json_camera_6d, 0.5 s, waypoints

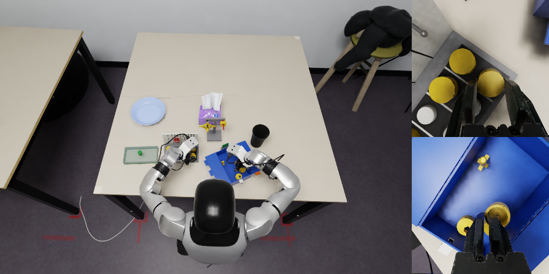R 147 132 1089, -29 31 91, 50 -76 42, 3. L -68 93 1146, 44 12 89, 59 71 -39, 29. Camera 1077, 1 -48 -87
{"right": {"position": [0.147, 0.132, 1.089], "rotation": [-0.817, -0.572, -0.070, 0.497, -0.761, 0.417], "gripper": 0.003}, "left": {"position": [-0.068, 0.093, 1.146], "rotation": [0.673, -0.699, -0.240, 0.594, 0.705, -0.387], "gripper": 0.029}}

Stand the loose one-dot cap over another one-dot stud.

{"right": {"position": [0.143, 0.128, 1.081], "rotation": [-0.810, -0.581, -0.081, 0.495, -0.751, 0.438], "gripper": 0.000}, "left": {"position": [-0.068, 0.093, 1.146], "rotation": [0.673, -0.700, -0.239, 0.595, 0.704, -0.388], "gripper": 0.000}}
